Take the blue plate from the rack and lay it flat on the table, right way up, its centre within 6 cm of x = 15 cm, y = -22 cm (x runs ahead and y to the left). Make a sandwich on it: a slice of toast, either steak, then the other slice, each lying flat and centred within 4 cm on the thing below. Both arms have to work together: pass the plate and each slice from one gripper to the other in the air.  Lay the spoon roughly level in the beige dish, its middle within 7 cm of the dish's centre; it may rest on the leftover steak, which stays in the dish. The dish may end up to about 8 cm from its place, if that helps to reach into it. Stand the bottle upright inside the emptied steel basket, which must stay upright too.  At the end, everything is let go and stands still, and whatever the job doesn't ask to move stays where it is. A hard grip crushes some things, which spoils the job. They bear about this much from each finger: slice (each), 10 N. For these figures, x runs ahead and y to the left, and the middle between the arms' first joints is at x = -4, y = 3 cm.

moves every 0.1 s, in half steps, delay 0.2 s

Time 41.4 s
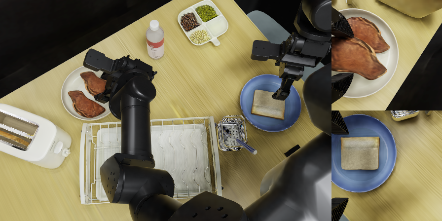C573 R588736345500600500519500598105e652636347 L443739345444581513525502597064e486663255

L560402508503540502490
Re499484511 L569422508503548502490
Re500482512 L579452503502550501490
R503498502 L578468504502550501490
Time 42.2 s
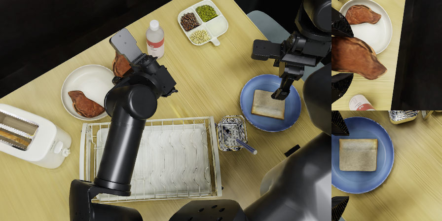C573 R585733345495600499515502599089e654632348 L472715346464581546578500562064e472658238

R416428524501476539500 L573490504502550501490
R416426519500476541500 L573490504502548501490e490490501
R417426518500476541500 L574490502501548503490e492492507
R419428514498474540500 L576490503502548501490
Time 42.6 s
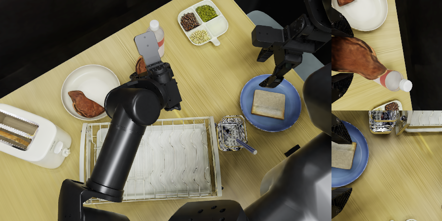C573 R568720350468595495497504600078e658624349 L488715346483581556596500529064e468655237

R421432513497474537500 L575490505502550501490
R427436516498478536500 L571492503502550501490
R444452514498484529500 L574490502502550501490
R461464513500488521500 L572492502501548503490
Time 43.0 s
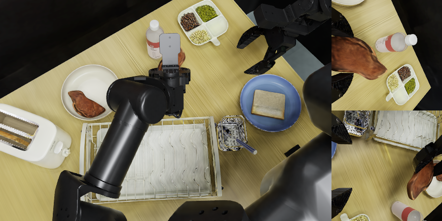C573 R551705352444582485477502597078e661619348 L505714346505581558600499493064e465652240

R480482507501494510500 L573492504503548502490
R492494502 L575490505503548502490
L556492502501536503490
L542492503502526501490
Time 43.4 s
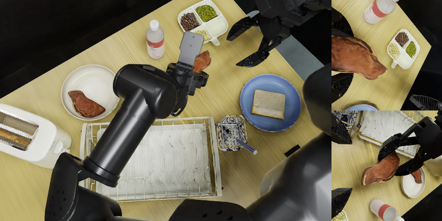C573 R546701354439577483473500596078e662619348 L520714346525581553591499459064e464649246

L520496505502514501490e503500511
L506496506e505506503
L503494504
L503494504
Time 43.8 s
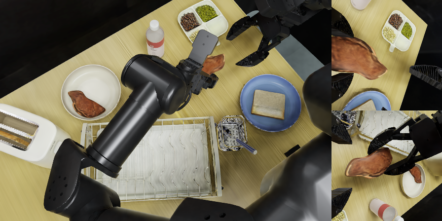C573 R546700354438577483472500596078e661619348 L525713346530581550586500448064e463647250

L503496504
L503496504
L501496503
L502496501
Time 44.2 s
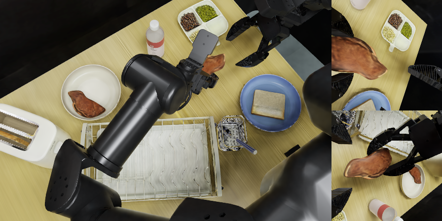C573 R546700354438577482472500596078e661619348 L525713346530581550586500448064e464647250

hold
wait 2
R489516499
R476530498
R468540491498498499500
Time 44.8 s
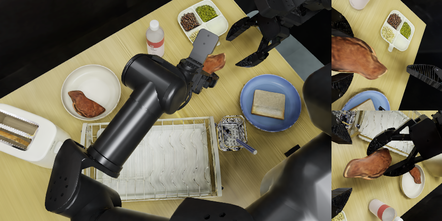C573 R545701354438577483473499596078e660620349 L526713346530581550586500448064e464647250

R469542490
R472538489
R476536489
R478532490
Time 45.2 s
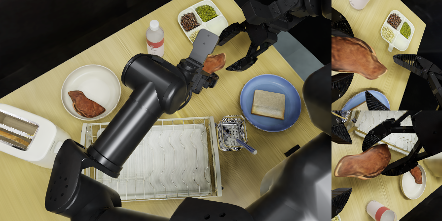C573 R538709353438577482472500596078e655627350 L526713346530581550586500448064e464647250

R480528491
R490516494500498500460
R497508496500498500460
R499502497500500500460
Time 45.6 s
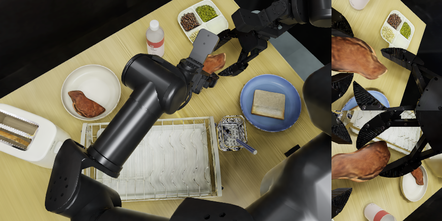C573 R535714352438577482472500596071e651631351 L526713346530581550586500448064e464647250

R501502498500500500460
R501502498500500500460
R501502498500500500460
hold
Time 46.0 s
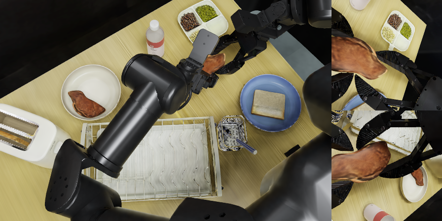C573 R535714352438577482471500596054e651631351 L525713346530581550586500448064e464647250

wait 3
L501498503500500500526
L501498503500500500526
L501500503500500500523
L497504498499500502510
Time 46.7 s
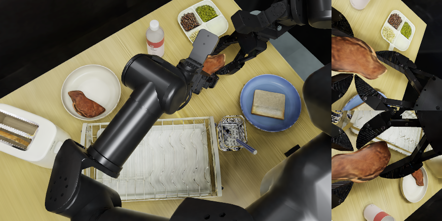C573 R535714352438577482471500596054e651631351 L526712347531581551586500448079e464647250

L497504498
L497504498
L498504499
hold
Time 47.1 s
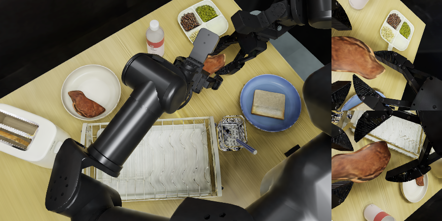C573 R535714352438577482471500596054e651631351 L526712346530581550586500448089e464647250

L493484487
L486464476
L475444470
L469434465503498499500
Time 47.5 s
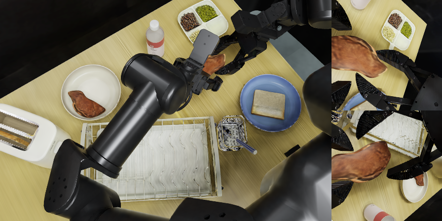C573 R535714352438577482471500596054e651631350 L525710344530581550585500448089e462646248

R521502496500510500490 L445442463504486500460
R542504494500518500490 L426452464504478500460
R579508487498532499490 L403470460503468502460
R599508482498544499490 L388476463506460501462e487482401
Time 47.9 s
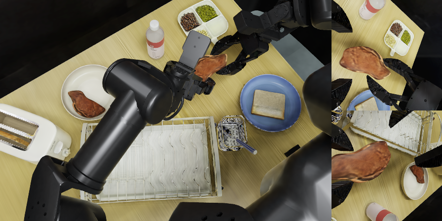C573 R539714351437577486478500598054e656628348 L514698336526581553590501456063e457641237

R616514473498546499490 L384482458504458500475e491478397
R617514471498546499490 L384484458504456500486
R624518466495548497490 L384486458506456501495
R623518468495548497490 L384490454505456503500
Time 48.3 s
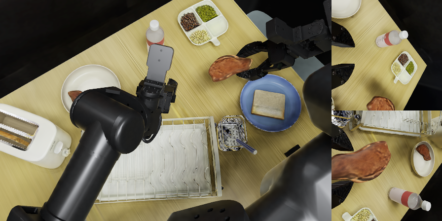C573 R560715350435576510513498599054e669616342 L490694328507578562599503485027e454635218

R625528465495548497490 L385496452505456503500
R624536462497548498490 L387500453506456501500
R609566453495538497490 L387506448503454502500
R593594449496528495490 L385512447503452502500
